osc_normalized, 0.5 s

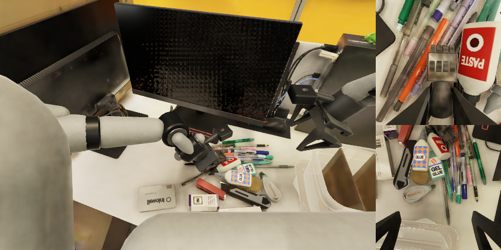R 363 -212 192, 5 43 -90, 99 -12 0, 78. L 398 -14 24, 23 -44 -87, -88 -47 0, 26. Base. Camera 61 60 538, 69 0 -72, 0 -100 0

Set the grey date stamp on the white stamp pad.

[0.000, 0.000, 0.000, 0.000, 0.000, 0.000, -0.74, -0.002, -0.002, 0.000, 0.000, 0.000, 0.000, 0.64, 0.000, 0.000, 0.000]
